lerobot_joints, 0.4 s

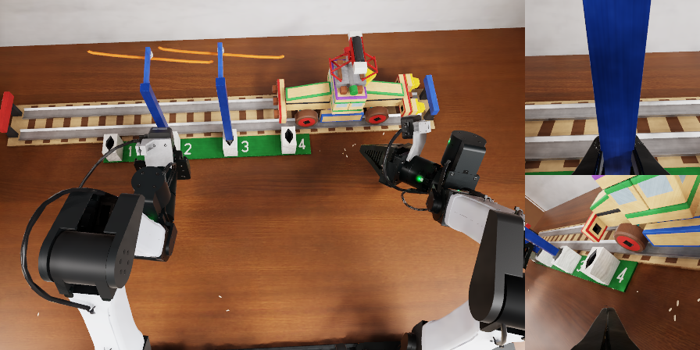R joints -14 101 40 21 -59 5, 394 -200 105, 60 73 -33, 44 -65 -62, 0. L joints -8 118 31 76 -8 0, 453 208 82, 98 0 -19, 0 -100 0, 16. Camera 29 22 899, 37 -1 -93, -4 -100 0
{"right_j1.pos": -14.2, "right_j2.pos": 100.8, "right_j3.pos": 40.0, "right_j4.pos": 21.3, "right_j5.pos": -58.5, "right_j6.pos": 5.4, "right_grip.pos": 0, "left_j1.pos": -8.3, "left_j2.pos": 117.7, "left_j3.pos": 31.1, "left_j4.pos": 75.5, "left_j5.pos": -8.3, "left_j6.pos": -0.3, "left_grip.pos": 18}

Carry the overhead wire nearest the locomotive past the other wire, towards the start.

{"right_j1.pos": -14.2, "right_j2.pos": 100.8, "right_j3.pos": 40.0, "right_j4.pos": 21.3, "right_j5.pos": -58.5, "right_j6.pos": 5.4, "right_grip.pos": 0, "left_j1.pos": -8.3, "left_j2.pos": 118.2, "left_j3.pos": 31.0, "left_j4.pos": 75.3, "left_j5.pos": -8.2, "left_j6.pos": -0.3, "left_grip.pos": 43}
